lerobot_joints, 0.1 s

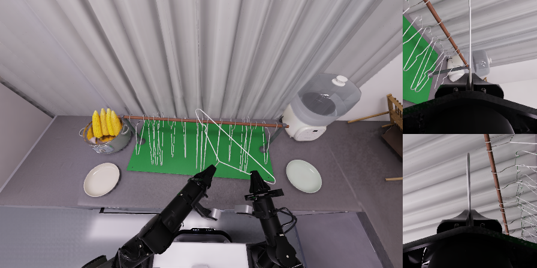R joints 39 51 -52 -86 29 12, 291 -199 369, 98 15 9, 3 32 -95, 2. L joints -58 88 -107 28 42 78, 292 -41 422, 76 -62 -19, -3 -32 95, 2. Camera 150 -9 865, 53 0 -85, 0 -100 0
{"right_j1.pos": 39.0, "right_j2.pos": 51.0, "right_j3.pos": -52.4, "right_j4.pos": -86.0, "right_j5.pos": 29.5, "right_j6.pos": 12.0, "right_grip.pos": 3, "left_j1.pos": -57.8, "left_j2.pos": 88.0, "left_j3.pos": -107.2, "left_j4.pos": 28.5, "left_j5.pos": 41.9, "left_j6.pos": 78.4, "left_grip.pos": 2}

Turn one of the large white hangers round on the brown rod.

{"right_j1.pos": 38.6, "right_j2.pos": 51.0, "right_j3.pos": -52.4, "right_j4.pos": -85.7, "right_j5.pos": 29.1, "right_j6.pos": 11.9, "right_grip.pos": 0, "left_j1.pos": -58.0, "left_j2.pos": 88.1, "left_j3.pos": -107.7, "left_j4.pos": 28.4, "left_j5.pos": 42.5, "left_j6.pos": 79.0, "left_grip.pos": 48}
